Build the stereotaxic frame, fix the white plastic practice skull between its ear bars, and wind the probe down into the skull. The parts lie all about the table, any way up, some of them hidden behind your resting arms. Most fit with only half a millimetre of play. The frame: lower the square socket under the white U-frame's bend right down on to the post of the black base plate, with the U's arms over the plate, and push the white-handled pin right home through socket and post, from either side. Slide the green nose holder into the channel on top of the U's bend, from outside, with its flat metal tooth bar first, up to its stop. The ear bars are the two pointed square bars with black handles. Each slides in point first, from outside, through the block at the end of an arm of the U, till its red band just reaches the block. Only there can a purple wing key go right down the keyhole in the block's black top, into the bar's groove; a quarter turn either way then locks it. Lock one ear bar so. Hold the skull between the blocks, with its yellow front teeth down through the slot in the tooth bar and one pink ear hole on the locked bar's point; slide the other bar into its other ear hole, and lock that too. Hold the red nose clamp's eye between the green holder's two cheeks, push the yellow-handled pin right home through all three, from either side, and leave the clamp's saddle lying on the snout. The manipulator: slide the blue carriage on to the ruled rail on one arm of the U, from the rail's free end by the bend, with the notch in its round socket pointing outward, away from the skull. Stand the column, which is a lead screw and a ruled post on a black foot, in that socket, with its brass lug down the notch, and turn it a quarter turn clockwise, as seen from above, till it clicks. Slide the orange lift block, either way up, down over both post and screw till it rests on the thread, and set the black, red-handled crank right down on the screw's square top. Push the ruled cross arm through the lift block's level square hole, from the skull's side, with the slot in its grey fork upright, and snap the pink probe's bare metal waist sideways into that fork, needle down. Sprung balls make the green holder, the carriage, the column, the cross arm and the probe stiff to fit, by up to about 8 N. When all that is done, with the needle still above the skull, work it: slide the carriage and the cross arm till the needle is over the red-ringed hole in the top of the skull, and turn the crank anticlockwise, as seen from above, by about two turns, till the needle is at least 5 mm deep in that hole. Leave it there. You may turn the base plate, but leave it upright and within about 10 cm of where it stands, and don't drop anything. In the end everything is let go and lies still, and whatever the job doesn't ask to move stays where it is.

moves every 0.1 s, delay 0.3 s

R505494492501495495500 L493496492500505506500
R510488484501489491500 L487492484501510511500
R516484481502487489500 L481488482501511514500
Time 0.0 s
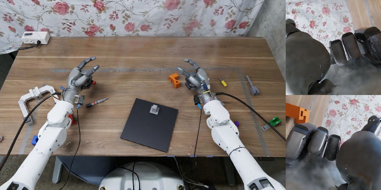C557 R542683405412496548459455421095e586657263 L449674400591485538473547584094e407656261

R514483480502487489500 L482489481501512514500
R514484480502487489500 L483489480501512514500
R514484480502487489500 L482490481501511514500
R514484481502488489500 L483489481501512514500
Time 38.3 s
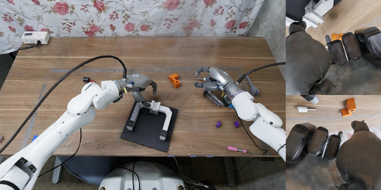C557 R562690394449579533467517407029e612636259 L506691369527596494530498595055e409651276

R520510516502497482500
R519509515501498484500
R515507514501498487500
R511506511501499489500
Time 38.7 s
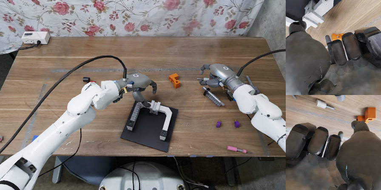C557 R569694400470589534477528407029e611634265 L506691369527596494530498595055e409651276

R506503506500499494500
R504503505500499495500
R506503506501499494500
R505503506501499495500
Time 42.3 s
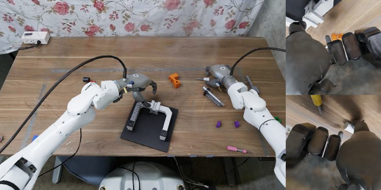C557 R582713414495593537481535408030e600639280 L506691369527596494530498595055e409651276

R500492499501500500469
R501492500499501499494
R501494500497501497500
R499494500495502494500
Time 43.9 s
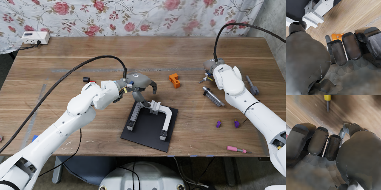C557 R581710412532594506480513403000e597634289 L506691369527596494530498595055e409651276

hold
hold
hold
hold
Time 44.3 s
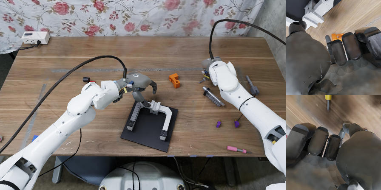C557 R581709412534594504480511403000e595633292 L506691369527596494530498595055e409651276

R501499501500492500500
R501498502500485500500
R504496502500482500500
R502496502500481500500
R503497501500482500500
R503497501500482500500
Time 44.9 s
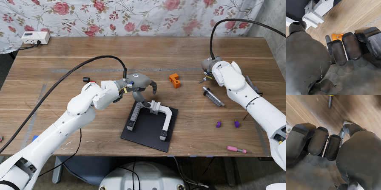C557 R580708413533594510497512401000e598630291 L506691369527596494530498595055e409651276

R503497502500482500500
R504496502499482499500
R504498501499490499500
R502499501
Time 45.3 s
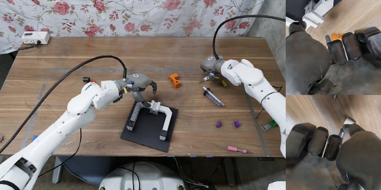C557 R580707414529594519525512404000e601625293 L506691369527596494530498595055e409651276

hold
R497501500
R497500500
R497500500
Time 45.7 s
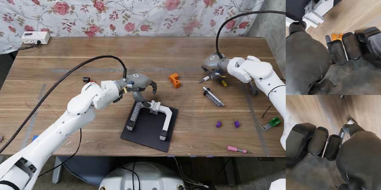C557 R582706414528594521533511406000e600622295 L506691369527596494530498595055e409651276

hold
hold
hold
hold
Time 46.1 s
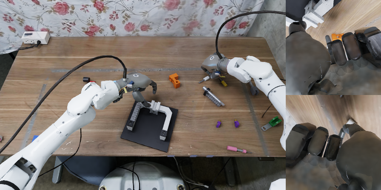C557 R581707414528594521533511406000e600622296 L506691369527596494530498595055e409651276

hold
R500506501500499500531
R501512502500498500531
R503514501500499500517
R505511501500499499500
R504506501
R503505501
R504506501
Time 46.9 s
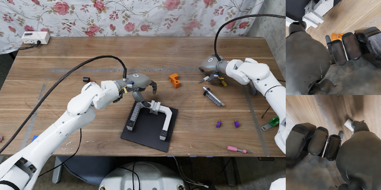C557 R581711415527594522536512407028e597623298 L506691369527596494530498595055e409651276

R503507500
R502506500
R502504500
R502504501
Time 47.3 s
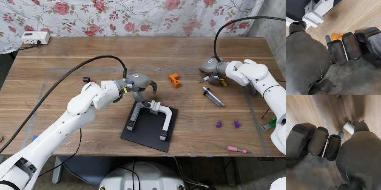C557 R582713415527594522536512407028e595623299 L506691369527596494530498595055e409651276

R503503501
R502502500
R503501500
R502500500500500500471
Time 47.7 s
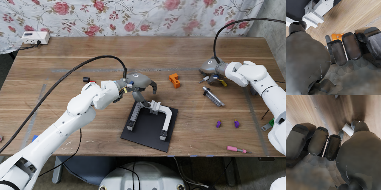C557 R582715415527594522536512407028e594624300 L506691369527596494530498595055e409651276

R502500500500500500471
R501500500500500500489
R501500500500501500489
R501500500500500500489
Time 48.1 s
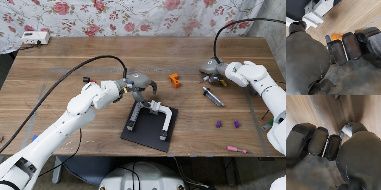C557 R582715415527594522536512407013e594624300 L506691369527596494530498595055e409651276

hold
hold
hold
hold
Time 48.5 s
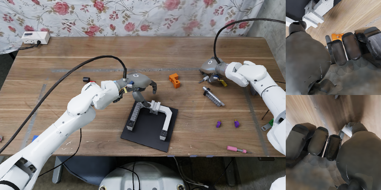C557 R582715415527594522536512407013e594624300 L506691369527596494530498595055e409651276

R499496500
R499493500
R500484500
R501478500
R500467501
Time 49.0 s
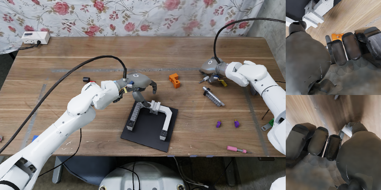C557 R582714415527594522536511408013e595623299 L506691369527596494530498595055e409651276

R498461501
R499474502
R498489502
R499498500
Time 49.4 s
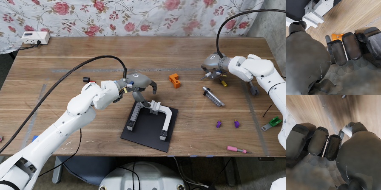C557 R583703415528594521535511407013e599621297 L506691369527596494530498595055e409651276

hold
hold
hold
R487497495499496501490 L496499507498499504500
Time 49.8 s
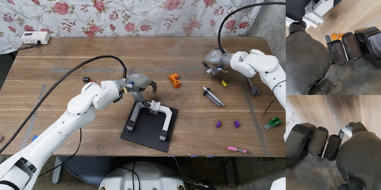C557 R582700415527594522536512408013e601619296 L506691369527596494530498595055e409650277

R473494489499492502490 L493499514495498508500
R465492488499489502490 L492495520495497509500
R465495487498489502490 L493495519496497509500
R465498487498489502490 L492497518495497509500
R464499488499489503490 L493497518495497509500
